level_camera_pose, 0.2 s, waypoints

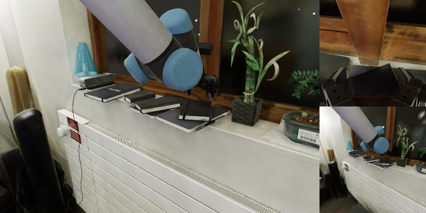R 131 211 696, 34 79 51, 83 1 -56, 75. Camera 271, -1 34 94, 100 2 0
R533553424534579551583501444075

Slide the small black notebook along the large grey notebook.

R535557427534579551583500444075
